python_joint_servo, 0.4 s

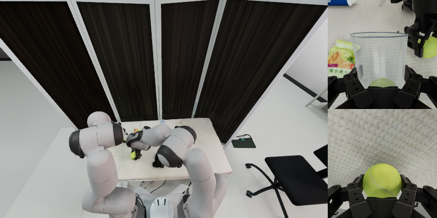R joints 43 31 4 -119 54 146 13, 360 228 40, -26 43 -87, -85 -53 -1, 60. L joints -6 21 26 -124 -48 114 101, 496 310 110, -3 -60 -80, -100 5 0, 71. Camera -122 -7 1097, 71 -3 -71, -3 -100 1
right.servo_j([0.746, 0.543, 0.077, -2.072, 0.934, 2.551, 0.231])
right.gripper.move(0.060)
left.servo_j([-0.097, 0.368, 0.461, -2.159, -0.843, 1.998, 1.759])
left.gripper.move(0.071)

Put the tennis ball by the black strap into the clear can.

right.servo_j([0.774, 0.398, 0.031, -2.116, 0.843, 2.509, 0.418])
right.gripper.move(0.020)
left.gripper.move(0.031)
